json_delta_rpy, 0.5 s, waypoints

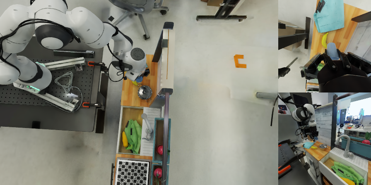R 580 101 115, 2 -3 -100, 96 27 1, 46. Camera 620 -272 1318, -2 22 -98, 99 10 0

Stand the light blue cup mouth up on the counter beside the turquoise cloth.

{"arm": {"position": {"x": 39.9, "y": 23.0, "z": -45.6}, "rotation": {"roll": -22.3, "pitch": -7.1, "yaw": 14.1}, "grip": 0.07}}
